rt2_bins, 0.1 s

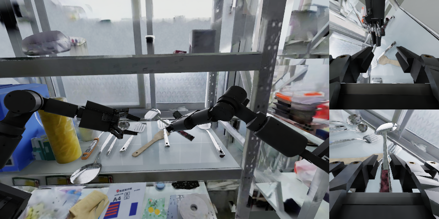R 746 -11 100, 77 42 -48, 59 -75 29, 25. L 644 138 147, 37 -82 -44, -62 13 -77, 49. Base. Camera 106 1 403, 95 3 -32, 2 -100 -2

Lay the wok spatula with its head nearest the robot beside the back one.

0 132 119 125 139 137 112 255 130 127 124 124 141 138 93 128 128 128
